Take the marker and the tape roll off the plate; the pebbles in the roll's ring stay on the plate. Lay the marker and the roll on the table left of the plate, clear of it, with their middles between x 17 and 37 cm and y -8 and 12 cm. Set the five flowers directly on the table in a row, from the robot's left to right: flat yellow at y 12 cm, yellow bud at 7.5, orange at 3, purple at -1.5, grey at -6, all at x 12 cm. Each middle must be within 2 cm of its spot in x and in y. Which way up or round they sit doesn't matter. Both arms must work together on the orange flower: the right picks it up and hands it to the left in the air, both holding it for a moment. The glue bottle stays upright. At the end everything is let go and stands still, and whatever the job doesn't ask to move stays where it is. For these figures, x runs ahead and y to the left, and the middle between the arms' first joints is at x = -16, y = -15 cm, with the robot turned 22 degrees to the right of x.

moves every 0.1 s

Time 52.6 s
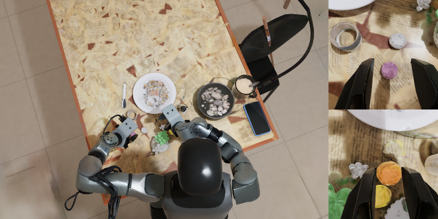C575 R507819324471585544584500555024e558780290 L472814313548579539565499424037e446740264

R499498501
R499499500
hold
hold
hold
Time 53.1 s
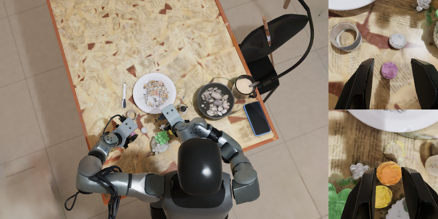C575 R507819324471585544584500555024e558780290 L472814313548579539565499424037e446740264

hold
R503492500497499506490 L508495502502502498509
R506484499495498512490 L515490503504503495509
R505478496492495521490 L523484505509507489505
R502476494489494528490 L526480506513510484500
R502475494488493531490 L527480505515513480500
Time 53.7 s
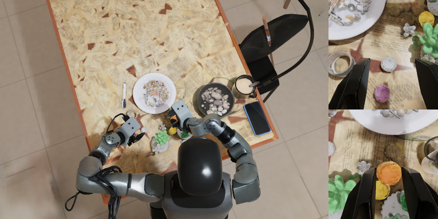C575 R510813325450579535579524556024e568780289 L480808315562565543559498419045e446743264

R502474495488494532490 L526481504516514481500
R502474495488494532490 L525481504517514481500
R502473497489494532490 L525480504518515482500
R504473499489495532490 L524480505518515482500
R506474500489495531490 L524480504517514482500
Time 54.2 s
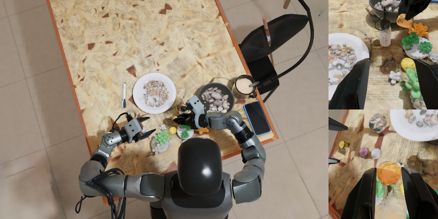C575 R511802322416552516552566555023e579779286 L492799318586531541542504409045e445758262

R508475500488496531490 L523481503516514482500
R508475500488496531490 L523481503517514482500
R509476501488496531490 L523481503517514482500
R510476501488496531490 L523482502517513482500
R511477501488496530490 L522482502516513482500
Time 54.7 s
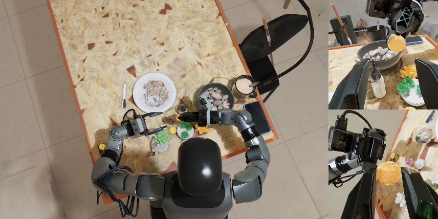C575 R513791321401511503511589543023e582779285 L504790320597494525526518405045e452775267

R511477500488496530490 L522482503516512482500
R511477500488495530490 L522480504515512482500e532529520
R511476500488495530490 L522480504515511482500e535524522
R511478501490496523490 L517483504510507488500
R511480501493498515490 L513488503506504494500
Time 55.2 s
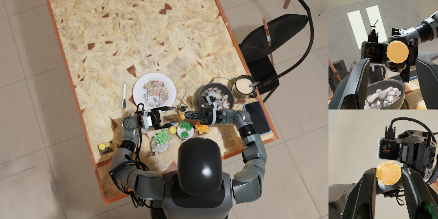C575 R516782320404471498472592528023e579779286 L514782321594467507517531407045e464785275

R508486501496499508490 L507493500502502499500
R505491501498500505490e499502498 L505496499
R503495501e498502498 L503498499
R503498502 L503499499
R503499501 L503499498
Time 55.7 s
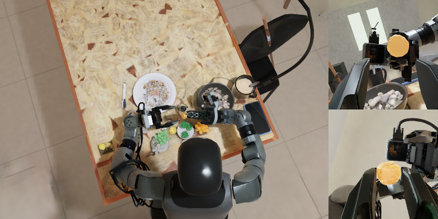C575 R518779320406466498467591526023e579779286 L515781322594466506517532407045e465785276

R502499501 L503499498
R501499501 L503498499
L502499499
hold
hold
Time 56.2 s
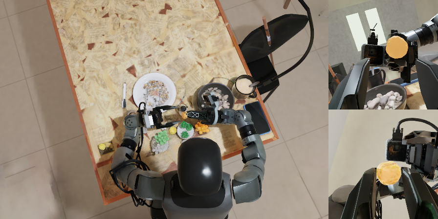C575 R518779320406466498466591525023e579779286 L515781321594466505516532407045e465785276

hold
hold
L505497498
L510495495
L515493495
L518493497
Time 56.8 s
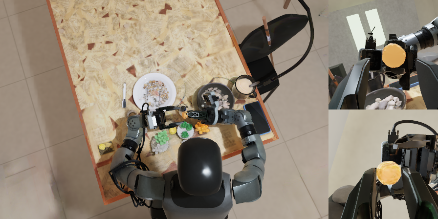C575 R518779320406466498466591525023e579779286 L519779320594466505517532407045e464785275

L515495499
L511496499
L506498500
L503498500
L500499500501500499460
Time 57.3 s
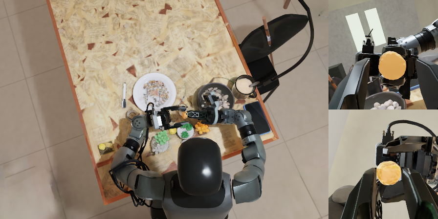C575 R518779320406466498466591525023e579779286 L523778320594466505516532407039e464785276

L500499500501500499460
L499500500501500500469
L499500499501500500477
L499500499500500500477
L499500499500500500477
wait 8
R501499500500500500523
R501499500500500500523
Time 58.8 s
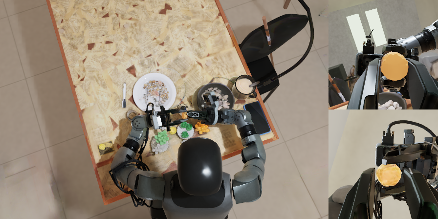C575 R518779321406465498466591526034e579779286 L523778320594466505516533407024e464785276

R501500500500500500518
R499501498 L501499503
R499501498 L501499503
R499501498 L501499502
R499501498
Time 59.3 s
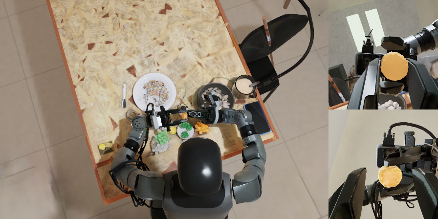C575 R518779321406465499466591526044e579779286 L523778320594466505517532407024e464785275

R509504499 L489504500
R519507499 L478509499
R530509500506508494500 L461517498494494508490
R535507500511517489500 L451521498488489515490
R536497499516522487500 L450523495484486520490
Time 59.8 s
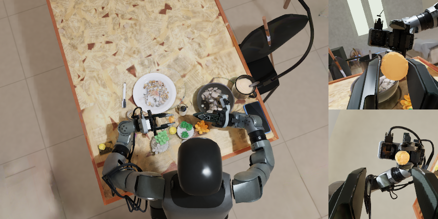C575 R529783320404474507478591534044e586779280 L509786318597481514519526405024e457780269

R533485500519523488500 L457519496484485519490
R527483501516518491500 L458520495484485520490
R521484501512513493500 L458520496484485521490
R512489503507507497500 L458522496483485522490
R507494502503504499500 L457521496483484522490e488462485
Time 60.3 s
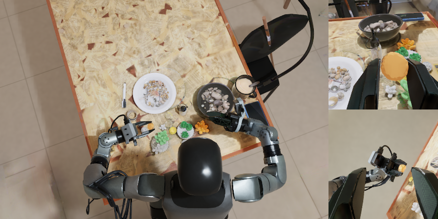C575 R538779319404483522496585552044e594778268 L490798314591521535534509406024e446763260

R504498502 L457522496483484522490e492464489
R503499501 L456521497484484522490
R503500501 L457523498485485524490
R503501501 L457526498484484523490
R502501501 L461531499484484523490
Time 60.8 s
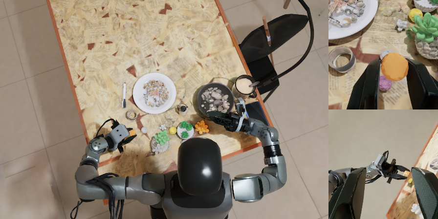C575 R538778320404482523497585552044e594778268 L472809311568560542552500415024e444749259

L463537498483483523490
L472543495486487518490
L479546493489491514490
L486539492493495509490
L487530492494498507490
